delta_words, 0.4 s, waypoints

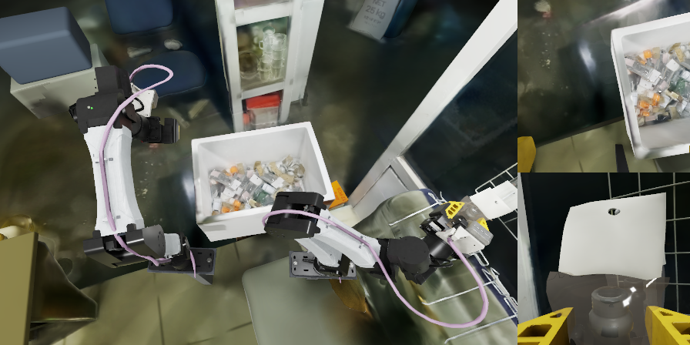R 470 550 200, 72 -29 62, 66 4 -75, 43. L -277 571 433, -1 87 48, 100 1 0, 94. Camera 1212, 1 88 48, 100 -1 0

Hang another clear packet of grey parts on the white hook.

R right 15 down 9 away 6 tipaway 1 tipleft 1 close 43 L right 0
